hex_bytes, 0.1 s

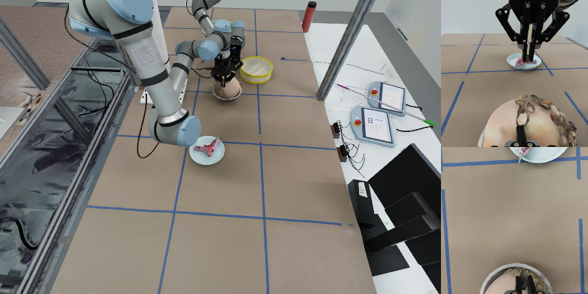R 16 804 990, 3 100 2, -99 3 10, 12. L 63 849 1135, -15 52 -84, -98 0 18, 0. Camera 995, 0 82 58, 100 0 0

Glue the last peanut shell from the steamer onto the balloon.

7117EC7707FC7FB792FF6800800800800800800FFD
